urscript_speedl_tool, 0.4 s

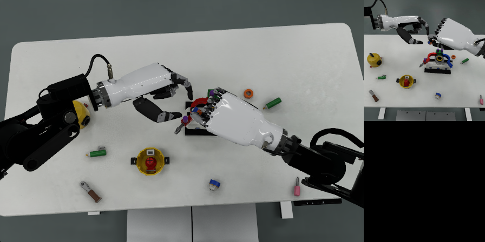R 34 648 214, -67 72 17, -69 -69 20, 8, tips -41 132 185, -46 164 204, -49 122 151, -69 128 142, -89 134 133. L 5 645 237, 82 42 -38, 54 -35 77, 34, tips 37 94 198, 41 163 211, 44 111 155, 65 115 148, 87 119 142. Camera 959, 0 95 30, 100 0 0

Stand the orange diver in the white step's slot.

speedl(in_tool([0.000, 0.000, 0.000, 0.00, 0.00, 0.00]), a=5) # right
rq_move(255) # right
set_thumb([0.000, 0.000, 0.000]) # right
set_index([0.000, 0.000, 0.000]) # right
set_middle([0.000, 0.000, 0.000]) # right
set_ring([0.000, 0.000, 0.000]) # right
set_little([0.000, 0.000, 0.000]) # right
speedl(in_tool([0.000, 0.000, -0.008, 0.00, 0.00, 0.00]), a=5) # left
rq_move(155) # left
set_thumb([0.000, 0.000, 0.000]) # left
set_index([0.000, 0.000, 0.000]) # left
set_middle([0.000, 0.000, 0.000]) # left
set_ring([0.000, 0.000, 0.000]) # left
set_little([0.000, 0.000, 0.000]) # left
